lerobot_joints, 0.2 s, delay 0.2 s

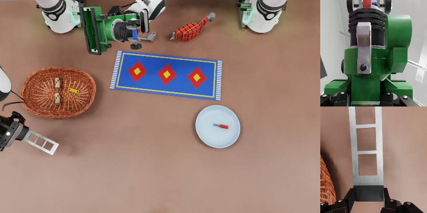R joints -30 32 29 -102 -14 126 -60, 639 -555 126, -4 7 -100, 91 -41 -7, 50. L joints -82 45 0 -101 136 75 137, 308 -181 356, 72 -33 61, -66 -7 75, 41. Camera 844 27 1039, -33 -2 -94, -2 100 -2
{"right_j1.pos": -30.5, "right_j2.pos": 31.7, "right_j3.pos": 29.3, "right_j4.pos": -102.3, "right_j5.pos": -14.1, "right_j6.pos": 126.3, "right_j7.pos": -60.0, "right_grip.pos": 56, "left_j1.pos": -82.2, "left_j2.pos": 44.8, "left_j3.pos": -0.1, "left_j4.pos": -101.1, "left_j5.pos": 136.2, "left_j6.pos": 75.2, "left_j7.pos": 136.9, "left_grip.pos": 46}

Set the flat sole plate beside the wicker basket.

{"right_j1.pos": -23.1, "right_j2.pos": 43.4, "right_j3.pos": 24.1, "right_j4.pos": -89.5, "right_j5.pos": -20.8, "right_j6.pos": 125.0, "right_j7.pos": -58.4, "right_grip.pos": 10, "left_j1.pos": -82.2, "left_j2.pos": 44.8, "left_j3.pos": -0.1, "left_j4.pos": -101.1, "left_j5.pos": 136.2, "left_j6.pos": 75.2, "left_j7.pos": 136.9, "left_grip.pos": 1}
